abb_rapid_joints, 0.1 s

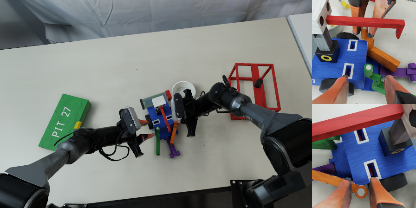R joints 19 101 -50 52 43 -104, 275 -82 81, 5 56 -83, 100 -10 0, 13. L joints -19 95 -33 78 -39 -44, 241 23 106, 22 -78 -59, -96 -28 0, 36. Camera 9 -5 867, 39 -1 -92, -12 -99 -4
T_ROB_R: MoveAbsJ [18.7,100.7,-49.7,51.9,42.6,-104.4], vmax, fine, tool0;
T_ROB_R: g_MoveTo 12.9;
T_ROB_L: MoveAbsJ [-19.4,94.6,-33.4,78.4,-38.9,-43.6], vmax, fine, tool0;
T_ROB_L: g_MoveTo 35.9;

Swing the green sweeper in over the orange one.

T_ROB_R: MoveAbsJ [18.4,98.3,-46.3,52.9,40.1,-103.8], vmax, fine, tool0;
T_ROB_R: g_MoveTo 8.3;
T_ROB_L: g_MoveTo 36.0;
